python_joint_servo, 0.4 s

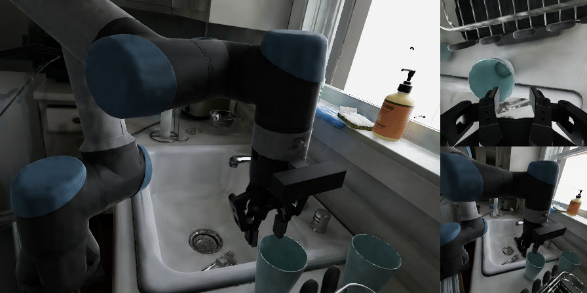R joints -251 -108 125 -111 -85 32, 267 -284 186, 11 -2 -99, -97 22 -11, 42. Camera -38 -497 490, 59 69 -42, 80 -59 14
arm.servo_j([-4.375, -1.885, 2.189, -1.930, -1.475, 0.565])
arm.gripper.move(0.042)

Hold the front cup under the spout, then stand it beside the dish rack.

arm.servo_j([-4.379, -1.901, 2.162, -1.892, -1.475, 0.561])
arm.gripper.move(0.043)
